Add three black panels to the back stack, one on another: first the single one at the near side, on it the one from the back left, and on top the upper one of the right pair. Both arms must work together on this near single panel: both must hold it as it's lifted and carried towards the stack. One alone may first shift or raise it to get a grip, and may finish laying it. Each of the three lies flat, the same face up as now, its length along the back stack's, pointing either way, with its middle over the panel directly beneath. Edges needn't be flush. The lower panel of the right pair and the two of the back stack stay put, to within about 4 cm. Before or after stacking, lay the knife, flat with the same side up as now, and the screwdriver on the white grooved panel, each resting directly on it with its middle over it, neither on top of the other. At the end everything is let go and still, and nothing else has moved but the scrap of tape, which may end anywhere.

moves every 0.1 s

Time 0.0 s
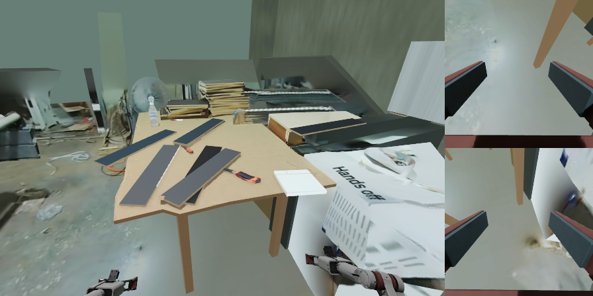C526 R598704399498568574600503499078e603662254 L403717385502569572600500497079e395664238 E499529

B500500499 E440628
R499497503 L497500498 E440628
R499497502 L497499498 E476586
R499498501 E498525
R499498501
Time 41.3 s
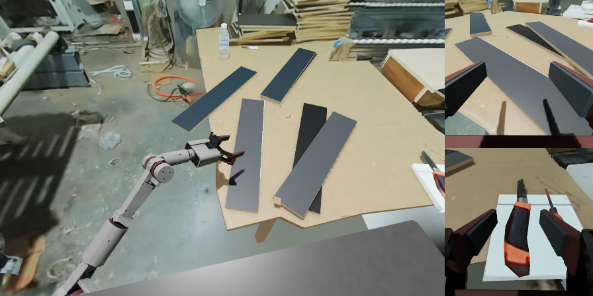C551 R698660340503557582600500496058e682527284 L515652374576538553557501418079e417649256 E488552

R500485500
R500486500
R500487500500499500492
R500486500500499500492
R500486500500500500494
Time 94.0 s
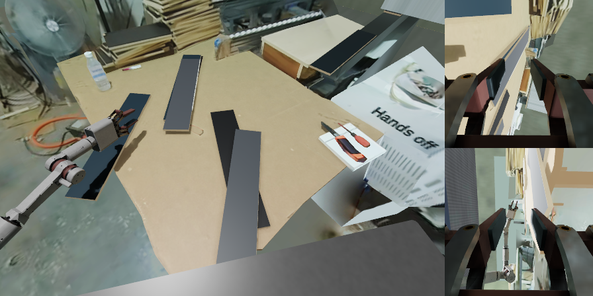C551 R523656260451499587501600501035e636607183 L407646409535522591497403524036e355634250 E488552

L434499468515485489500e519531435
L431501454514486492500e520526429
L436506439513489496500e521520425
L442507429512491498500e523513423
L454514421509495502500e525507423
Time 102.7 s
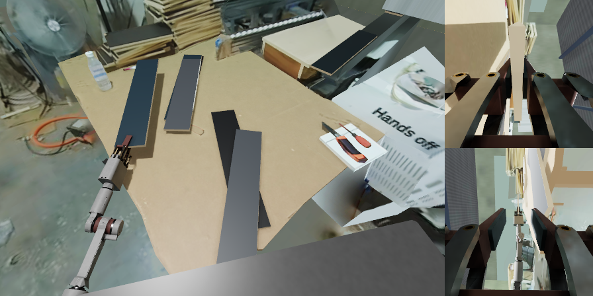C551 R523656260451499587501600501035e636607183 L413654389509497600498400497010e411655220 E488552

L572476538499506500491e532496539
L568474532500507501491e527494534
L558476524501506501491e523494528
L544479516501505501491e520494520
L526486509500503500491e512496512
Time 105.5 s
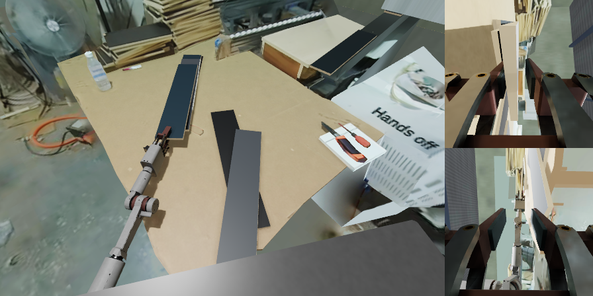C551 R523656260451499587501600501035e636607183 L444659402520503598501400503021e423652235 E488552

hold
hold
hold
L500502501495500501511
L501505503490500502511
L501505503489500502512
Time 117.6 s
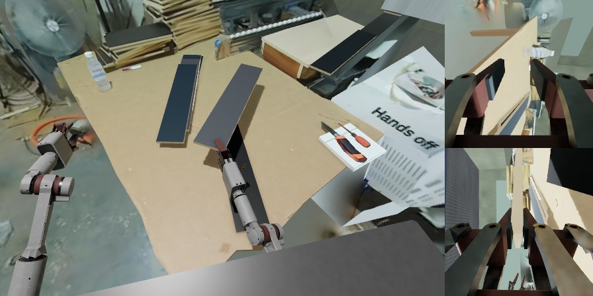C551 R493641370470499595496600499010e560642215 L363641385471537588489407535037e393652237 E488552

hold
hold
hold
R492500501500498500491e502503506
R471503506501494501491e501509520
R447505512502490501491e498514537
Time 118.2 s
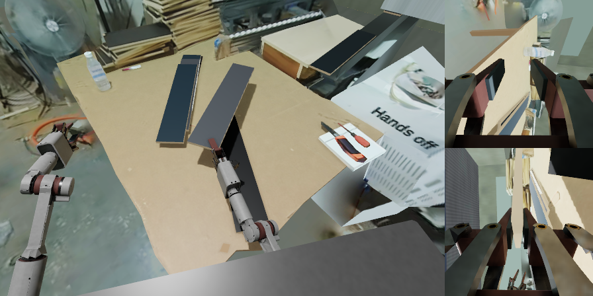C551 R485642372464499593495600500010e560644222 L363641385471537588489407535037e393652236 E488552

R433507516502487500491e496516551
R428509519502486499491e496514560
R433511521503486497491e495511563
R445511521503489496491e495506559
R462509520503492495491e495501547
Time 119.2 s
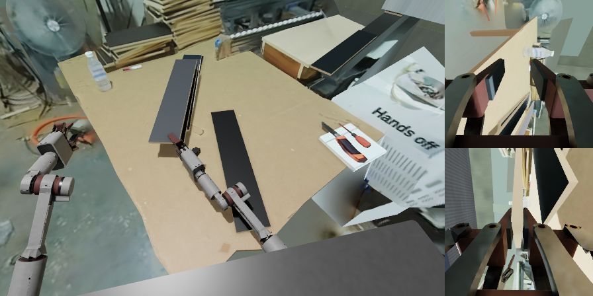C551 R449650385442499581501600502010e559650257 L363641385471537588489407535037e393652236 E488552

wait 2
R500505499
R500511499499500500491
R499515499498500500491
R499515499498500501491
R499508499
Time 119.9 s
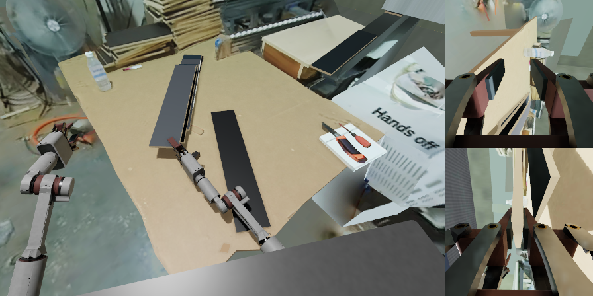C551 R448655384441500581501600501010e559650256 L363641385471537588489407535037e393652236 E488552

R500508499498500500491
R500512500497500500491
R500511500
R500504500499500500514
R500501500499500500512
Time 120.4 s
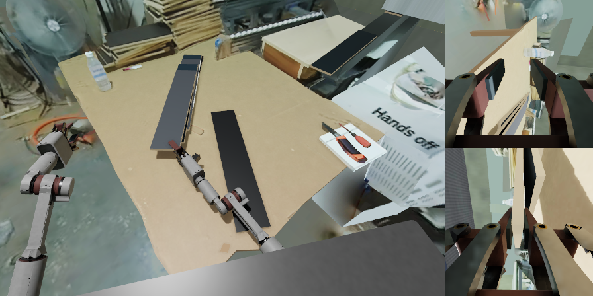C551 R448659384441502581502600499015e559650256 L363641385471537588489407535037e393652236 E488552

R500500500499500501511
hold
hold
hold
hold
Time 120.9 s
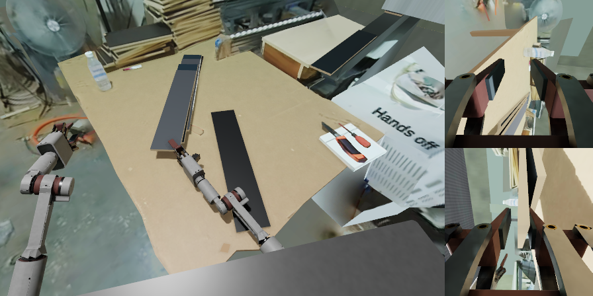C551 R448659384441502581501600499021e559650256 L363641385471537588489407535037e393652236 E488552

R500502501495500497510
R499503502491500494510
R498502503491500493512
R498504502491500493507
R498505502491500493510
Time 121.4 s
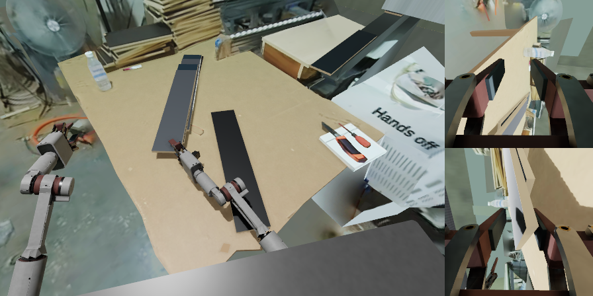C551 R448662385443522579513598482036e557650259 L363641385471537588489407535037e393652236 E488552

R498505502491500493507
R498503502491500493505
R499503501491500493500
R503500496495500496500e505501512
R506498491e516505506
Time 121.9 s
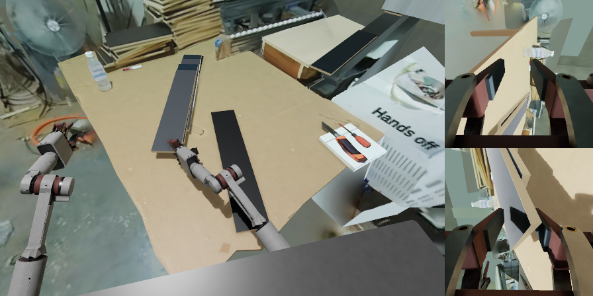C551 R448664384446538575522593470040e555649263 L363641385471537588489407535037e393652236 E488552

R509500490
R509501489
R508501489
R508501489e515505499
R509501488e517505500
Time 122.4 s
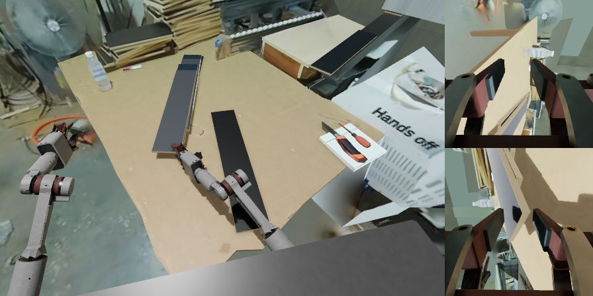C551 R452663378446537575522593470041e561651260 L363641385471537588489407535037e393652236 E488552

R510501489
R509501488
R508501489
R507500490e512503498
R507498491e513503500
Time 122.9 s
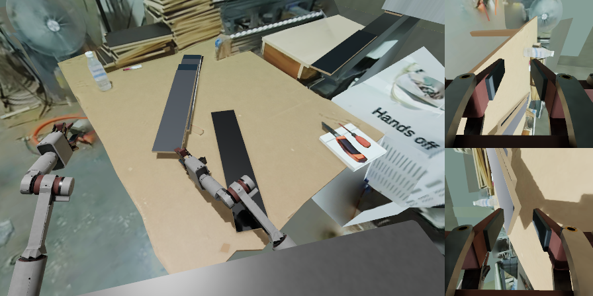C551 R456663373446537575522593470041e567653258 L363641385471537588489407535037e393652236 E488552

R506494493
R504491495
R503489496500500500496
R502487497
R502486498e504500507
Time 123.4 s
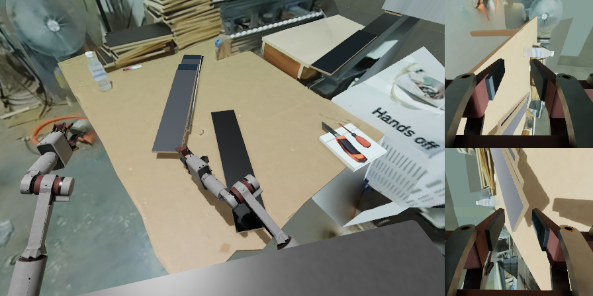C551 R458657370446537575523593470038e568653257 L363641385471537588489407535037e393652236 E488552

R502486498e505500509
R502486499
R502486498
R501489498
R500495499
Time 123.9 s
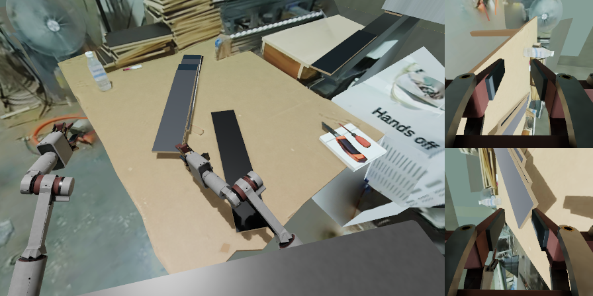C551 R459652369446537575523593470038e569653259 L363641385471537588489407535037e393652236 E488552

Re503500505
Re503500505
hold
hold
hold
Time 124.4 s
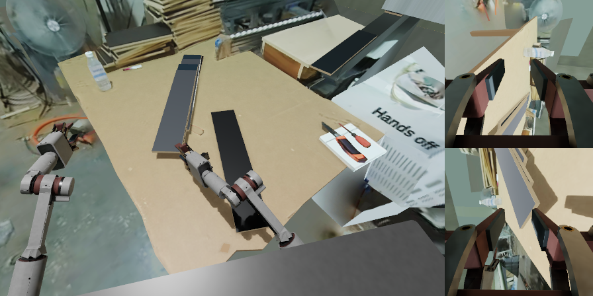C551 R459651369446537576523593470038e570653260 L363641385471537588489407535037e393652236 E488552

hold
hold
hold
hold
hold
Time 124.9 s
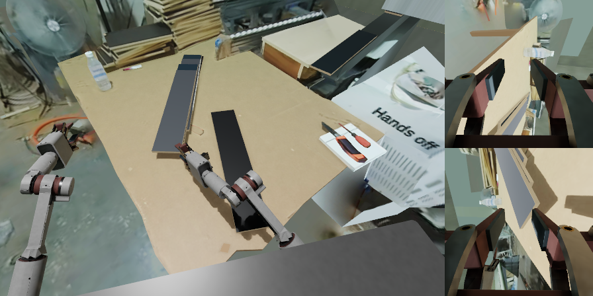C551 R459651369446537576523593470038e570653260 L363641385471537588489407535037e393652236 E488552

hold
hold
hold
hold
hold
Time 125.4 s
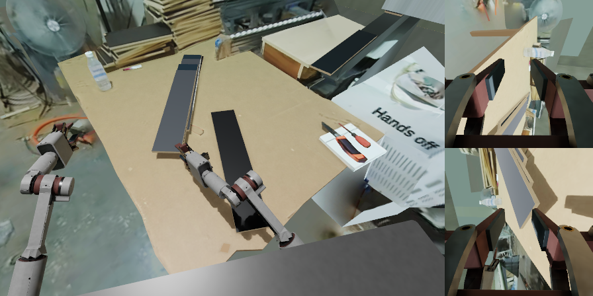C551 R459651369446537576523593470038e570653260 L363641385471537588489407535037e393652236 E488552

done
